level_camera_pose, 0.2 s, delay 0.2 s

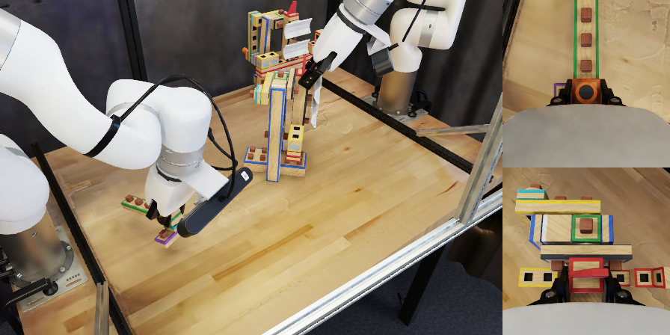R 128 444 854, -50 86 7, 16 1 99, 31. L -161 605 582, -22 96 17, 56 -1 83, 31. Camera 700, 0 64 77, 100 0 0
R532611464450586507516501599031 L460651395478596517556499583031

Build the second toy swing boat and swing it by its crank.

R532611464450586507515501599000 L471651409480596519567500574000
